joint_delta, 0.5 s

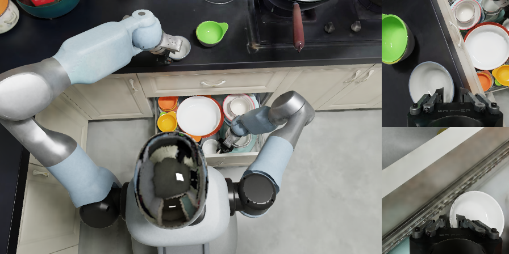R joints -163 -56 61 82 6 16 -17, 267 -204 238, -25 29 -93, 64 76 7, 19. L joints 94 71 -75 -94 -63 22 46, 535 15 802, 33 -21 -92, -87 32 -38, 29. Camera -28 -30 1645, 31 -2 -95, -4 -100 0

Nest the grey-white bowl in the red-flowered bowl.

R655581460626505511438509 L412423528491533454598501
